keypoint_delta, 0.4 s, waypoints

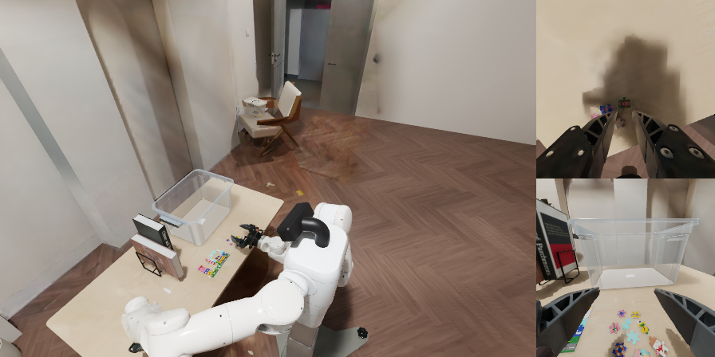R -172 1068 915, -85 9 51, 52 4 86, 86. L -428 1143 390, 2 100 -1, 80 -1 60, 22. Camera 1169, 0 61 79, 100 0 0

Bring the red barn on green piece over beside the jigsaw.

L497494504493500502501501507
